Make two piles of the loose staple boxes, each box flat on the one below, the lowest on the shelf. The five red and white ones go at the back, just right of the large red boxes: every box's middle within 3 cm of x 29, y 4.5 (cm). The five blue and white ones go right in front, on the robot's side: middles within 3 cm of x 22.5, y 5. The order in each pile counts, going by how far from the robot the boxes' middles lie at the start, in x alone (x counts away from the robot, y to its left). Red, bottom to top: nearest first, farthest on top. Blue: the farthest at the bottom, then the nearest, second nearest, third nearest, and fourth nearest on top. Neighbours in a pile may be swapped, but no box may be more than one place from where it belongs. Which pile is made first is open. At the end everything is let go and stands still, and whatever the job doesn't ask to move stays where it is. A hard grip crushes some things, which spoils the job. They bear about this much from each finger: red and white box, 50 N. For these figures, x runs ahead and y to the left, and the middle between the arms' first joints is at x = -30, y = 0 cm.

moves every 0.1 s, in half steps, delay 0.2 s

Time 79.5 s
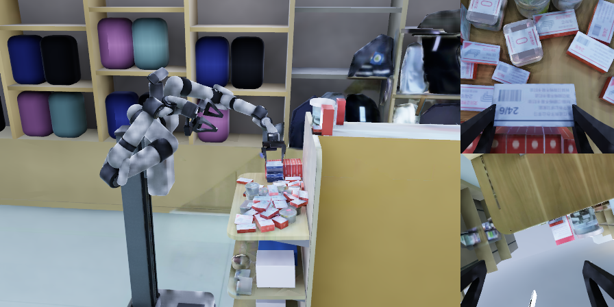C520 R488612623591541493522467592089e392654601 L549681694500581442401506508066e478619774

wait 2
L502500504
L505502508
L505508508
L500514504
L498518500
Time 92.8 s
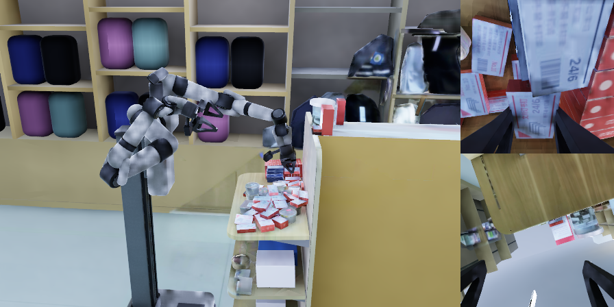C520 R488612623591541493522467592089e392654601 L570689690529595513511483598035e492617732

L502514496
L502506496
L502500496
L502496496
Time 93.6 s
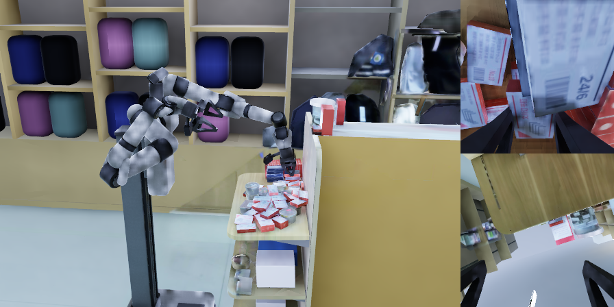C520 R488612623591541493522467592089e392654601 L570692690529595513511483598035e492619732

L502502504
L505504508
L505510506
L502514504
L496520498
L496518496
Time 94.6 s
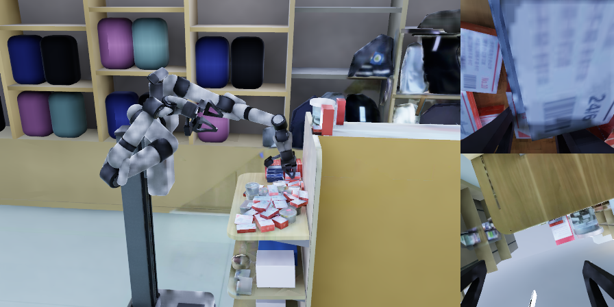C520 R488612623591541493522467592089e392654601 L571696691529595513511484598035e492620731

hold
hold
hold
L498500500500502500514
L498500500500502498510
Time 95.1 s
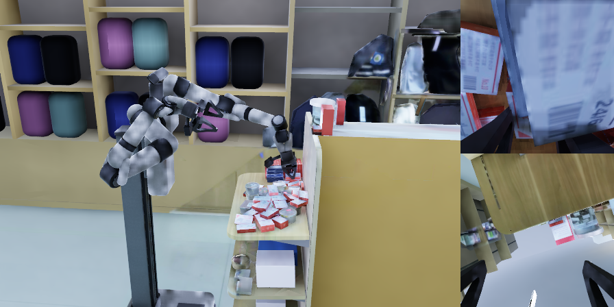C520 R488612623591541493522467592089e392654601 L571696691529595512511484598035e492621731

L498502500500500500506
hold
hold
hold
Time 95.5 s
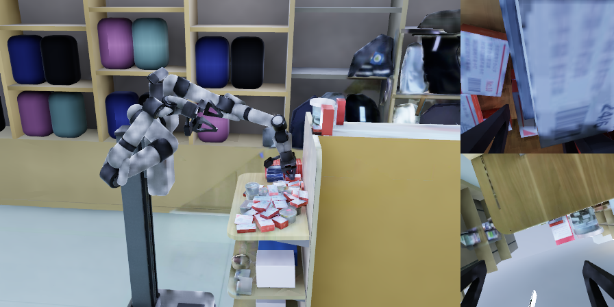C520 R488612623591541493522467592089e392654601 L571696691529595512511484598045e492621731

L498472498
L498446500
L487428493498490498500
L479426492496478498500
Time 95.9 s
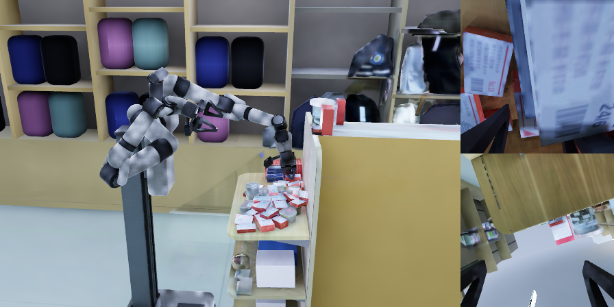C520 R488612623591541493522467592089e392654601 L569693689528595511512485598045e492619733

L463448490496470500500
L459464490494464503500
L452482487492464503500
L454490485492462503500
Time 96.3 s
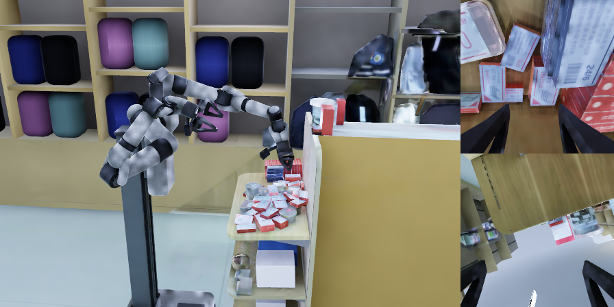C520 R488612623591541493522467592089e392654601 L562682684525596511494491599045e490613740

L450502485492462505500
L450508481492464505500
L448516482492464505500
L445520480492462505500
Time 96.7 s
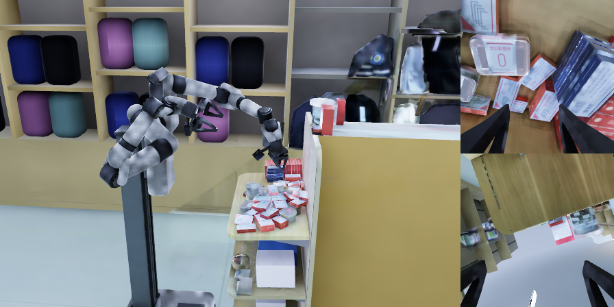C520 R488612623591541493522467592089e392654601 L552682679520598509468498595045e489612745

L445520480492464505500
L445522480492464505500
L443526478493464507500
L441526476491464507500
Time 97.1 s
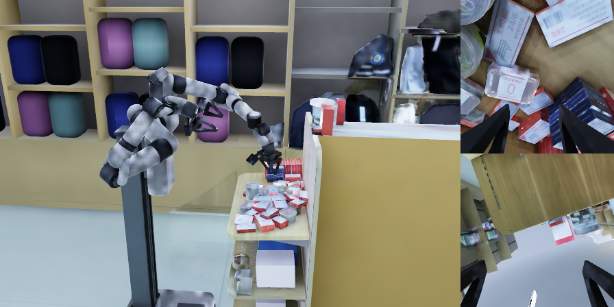C520 R488612623591541493522467592089e392654601 L543685674516598507445503583045e488613747

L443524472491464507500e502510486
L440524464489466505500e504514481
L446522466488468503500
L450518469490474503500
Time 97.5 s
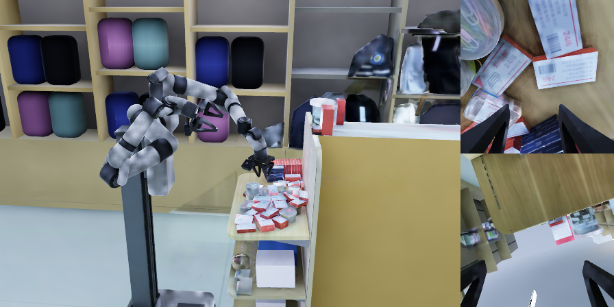C520 R488612623591541493522467592089e392654601 L532691671510599505424504565045e489615746

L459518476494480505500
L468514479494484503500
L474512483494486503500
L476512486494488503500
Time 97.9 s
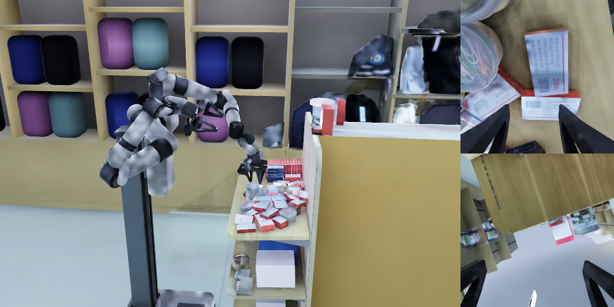C520 R488612623591541493522467592089e392654601 L525694667508600502414506551045e490619743

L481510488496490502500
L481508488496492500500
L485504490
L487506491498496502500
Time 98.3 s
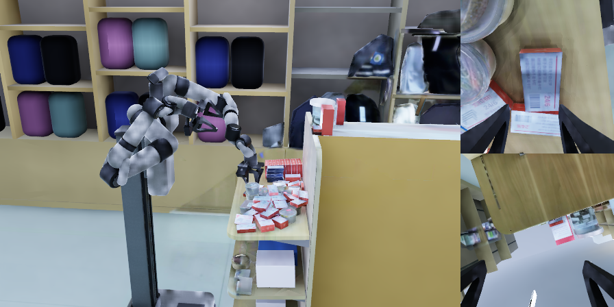C520 R488612623591541493522467592089e392654601 L522696665508600500411507544045e490622742

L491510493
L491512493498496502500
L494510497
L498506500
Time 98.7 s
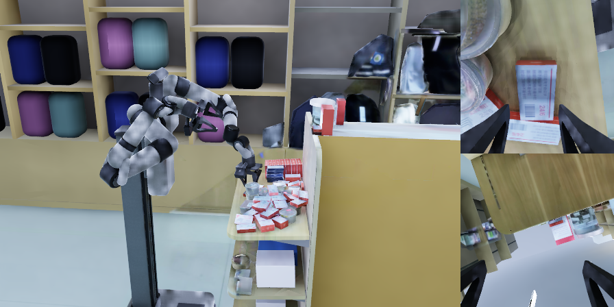C520 R488612623591541493522467592089e392654601 L520697663507600499410507543045e490623741

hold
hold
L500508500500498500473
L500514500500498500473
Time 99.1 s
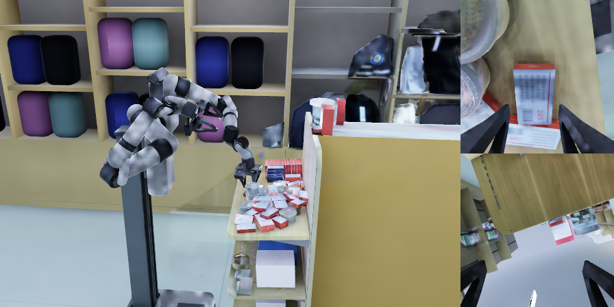C520 R488612623591541493522467592089e392654601 L520697664506600499410506542045e490625741

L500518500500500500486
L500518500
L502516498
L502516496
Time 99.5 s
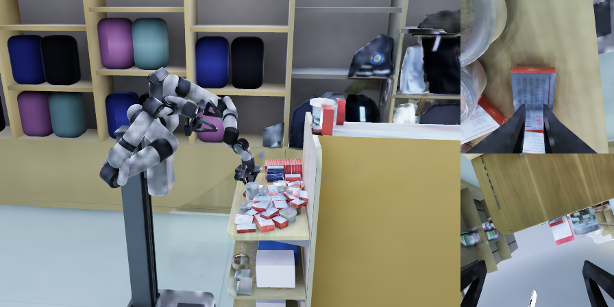C520 R488612623591541493522467592089e392654601 L519700664506600499409506541017e490626740

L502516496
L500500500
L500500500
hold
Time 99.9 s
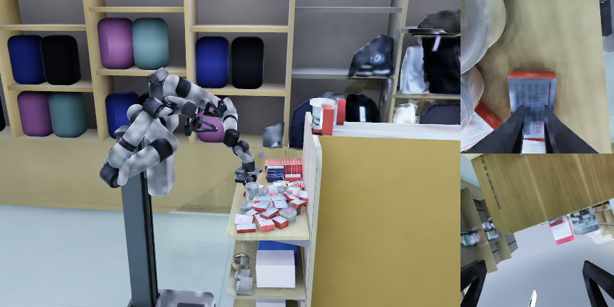C520 R488612623591541493522467592089e392654601 L520701663506600498409506541017e490627740

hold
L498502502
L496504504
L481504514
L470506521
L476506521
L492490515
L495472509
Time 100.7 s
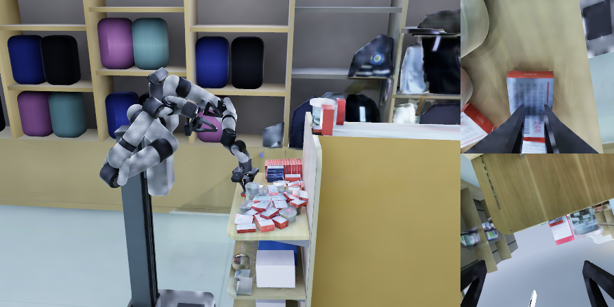C520 R488612623591541493522467592089e392654601 L516701665507600498410507543017e490626742

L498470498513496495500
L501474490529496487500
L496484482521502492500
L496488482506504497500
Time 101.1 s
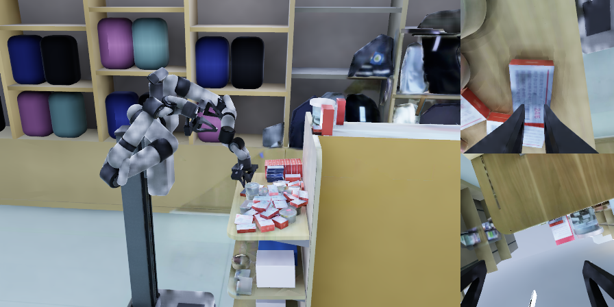C520 R488612623591541493522467592089e392654601 L516698666510599508408506540017e490623740

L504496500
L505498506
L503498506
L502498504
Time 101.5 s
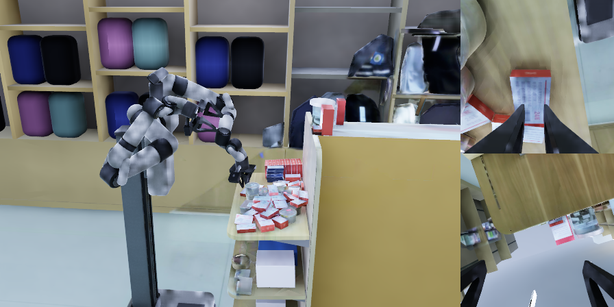C520 R488612623591541493522467592089e392654601 L515697663512599510410506542017e490620733

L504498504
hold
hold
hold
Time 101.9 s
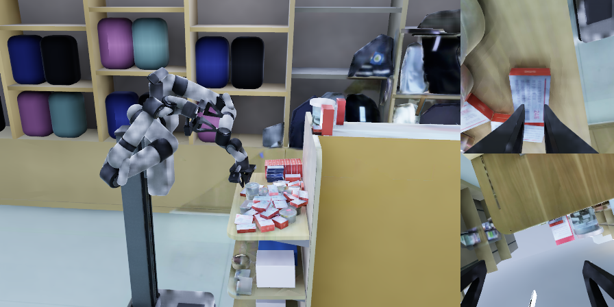C520 R488612623591541493522467592089e392654601 L515697664511599510409506542017e490620734

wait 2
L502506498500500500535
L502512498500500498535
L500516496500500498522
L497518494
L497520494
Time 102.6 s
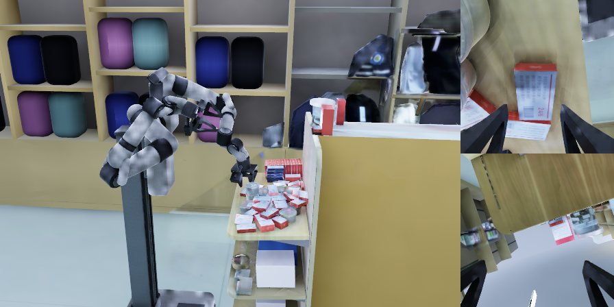C520 R488612623591541493522467592089e392654601 L516698664512599511409506541051e490621734

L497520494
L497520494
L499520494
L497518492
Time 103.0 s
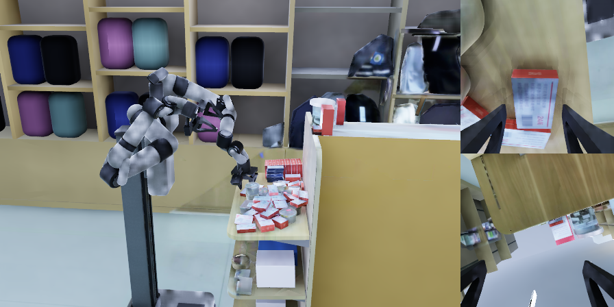C520 R488612623591541493522467592089e392654601 L517701665511599511409506540051e490623733

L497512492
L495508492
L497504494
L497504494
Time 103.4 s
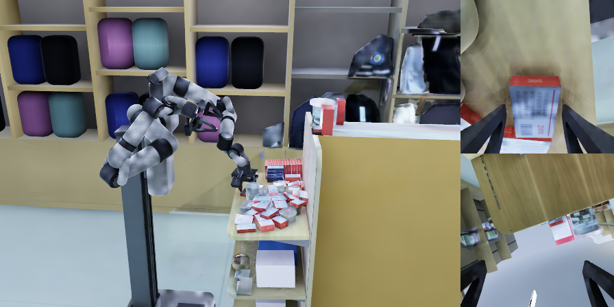C520 R488612623591541493522467592089e392654601 L517703664511599511409506540051e490624733

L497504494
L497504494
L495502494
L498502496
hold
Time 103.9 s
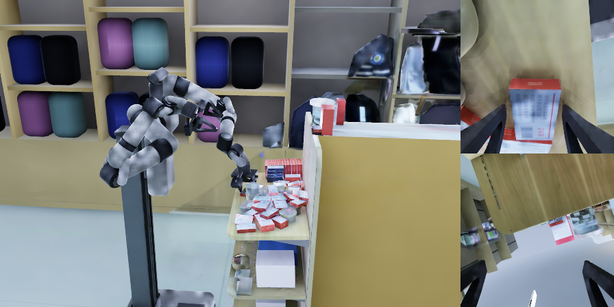C520 R488612623591541493522467592089e392654601 L516703664512599511409507541051e490624733

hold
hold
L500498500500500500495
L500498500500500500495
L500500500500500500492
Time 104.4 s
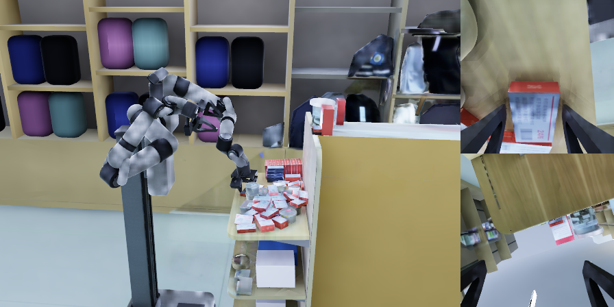C520 R488612623591541493522467592089e392654601 L516703664512599511409507541050e490624732

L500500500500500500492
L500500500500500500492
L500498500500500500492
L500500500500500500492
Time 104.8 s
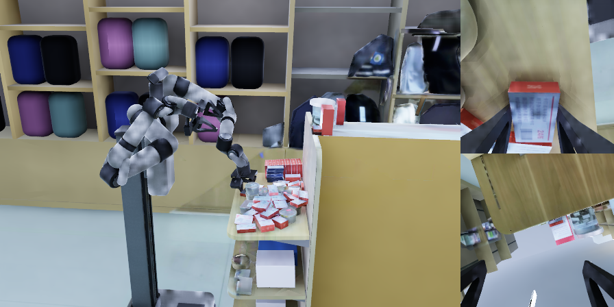C520 R488612623591541493522467592089e392654601 L516703664512599511409507541038e490624732

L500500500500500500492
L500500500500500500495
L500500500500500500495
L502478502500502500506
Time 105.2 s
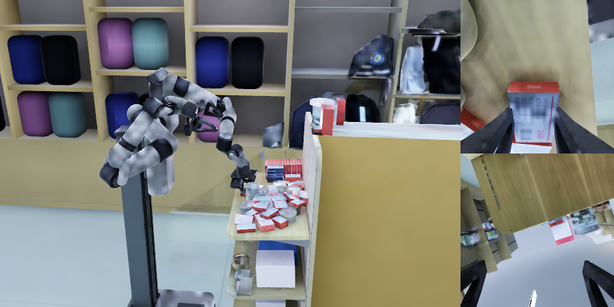C520 R488612623591541493522467592089e392654601 L516703664512599511409507541035e490624733

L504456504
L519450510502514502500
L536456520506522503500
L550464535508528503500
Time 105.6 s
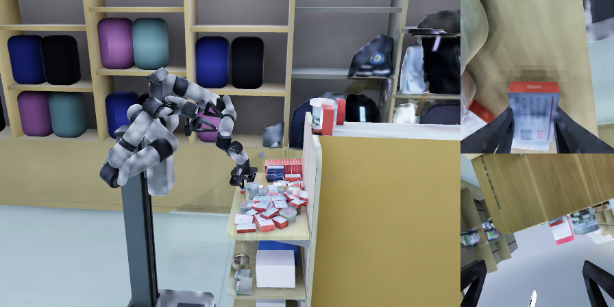C520 R488612623591541493522467592089e392654601 L518697663514599509412508547035e490620734

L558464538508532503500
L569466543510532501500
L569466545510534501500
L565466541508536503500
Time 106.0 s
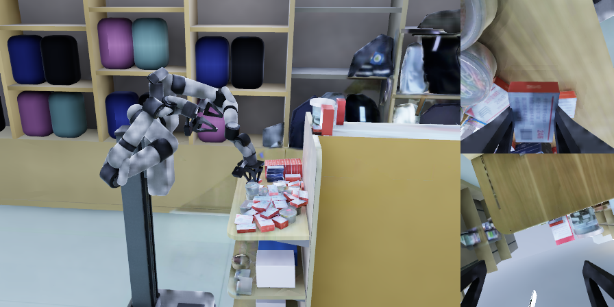C520 R488612623591541493522467592089e392654601 L527691668514598511426503567035e489612740

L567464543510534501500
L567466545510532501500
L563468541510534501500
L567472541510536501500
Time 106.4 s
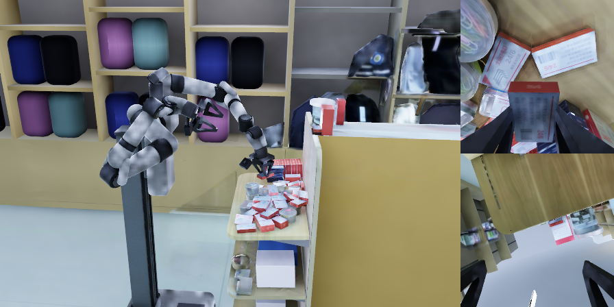C520 R488612623591541493522467592089e392654601 L539685674516598512447498585035e488608744

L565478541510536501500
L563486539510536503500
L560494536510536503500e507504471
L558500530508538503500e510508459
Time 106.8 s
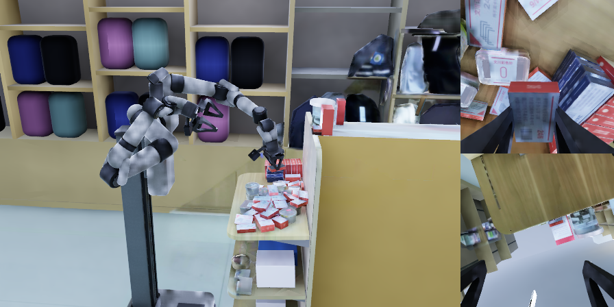C520 R488612623591541493522467592089e392654601 L553680682519597513472493596035e488607743

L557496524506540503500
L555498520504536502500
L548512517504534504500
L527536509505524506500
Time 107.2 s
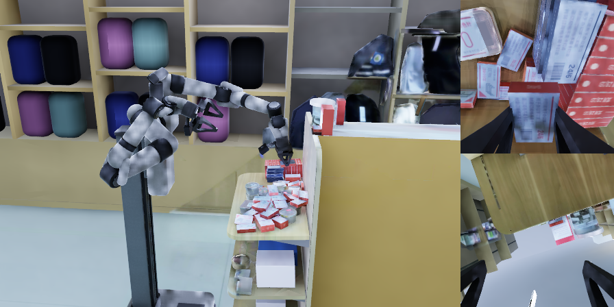C520 R488612623591541493522467592089e392654601 L565678689523596514498486599035e490610734

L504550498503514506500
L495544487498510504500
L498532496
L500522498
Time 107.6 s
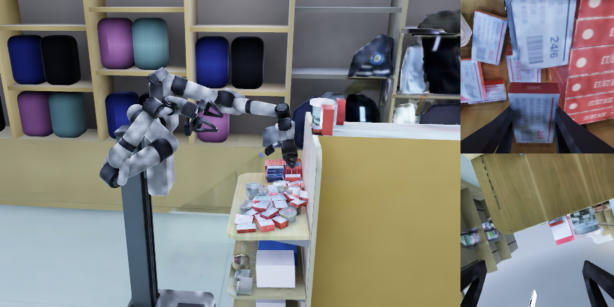C520 R488612623591541493522467592089e392654601 L569686691522597514511483598035e492614726

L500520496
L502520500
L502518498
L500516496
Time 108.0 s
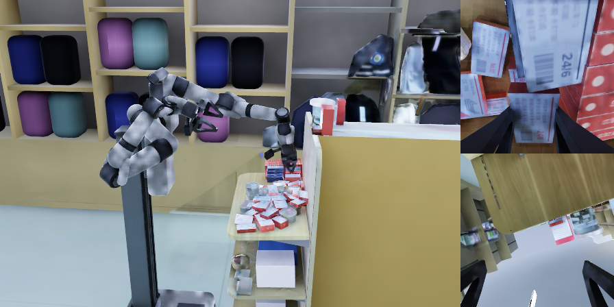C520 R488612623591541493522467592089e392654601 L570689691522597514511483598035e492618726

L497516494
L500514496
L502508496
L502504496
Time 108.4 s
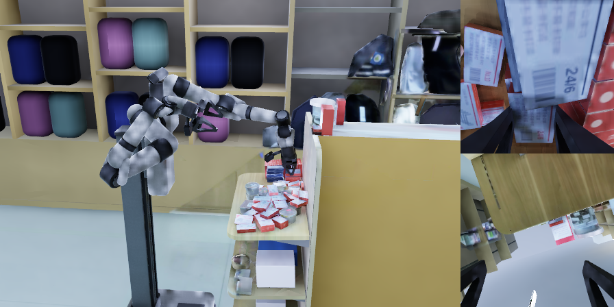C520 R488612623591541493522467592089e392654601 L569692691522597514511484598035e493620726

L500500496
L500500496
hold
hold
